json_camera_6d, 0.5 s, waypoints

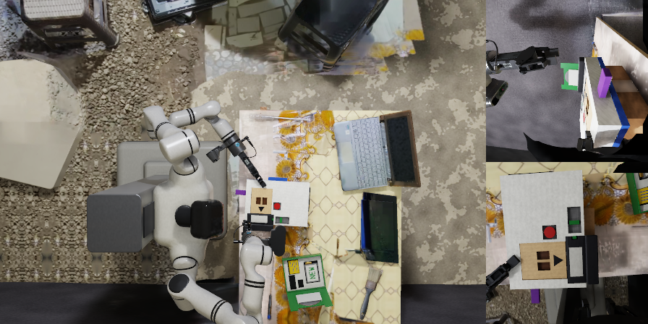R 6 236 1835, -12 -10 99, -6 99 9, 30. L 71 78 1918, 58 81 3, 1 -4 100, 35. Camera 1998, -1 3 -100
{"right": {"position": [0.006, 0.236, 1.835], "rotation": [0.991, 0.052, 0.123, -0.064, 0.993, 0.094], "gripper": 0.030}, "left": {"position": [0.071, 0.078, 1.918], "rotation": [-0.814, 0.580, 0.028, 0.007, -0.039, 0.999], "gripper": 0.035}}

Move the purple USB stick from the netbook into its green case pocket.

{"right": {"position": [0.000, 0.169, 1.848], "rotation": [0.989, 0.052, 0.136, -0.061, 0.996, 0.058], "gripper": 0.030}, "left": {"position": [0.070, 0.079, 1.920], "rotation": [-0.816, 0.577, 0.027, 0.009, -0.035, 0.999], "gripper": 0.021}}
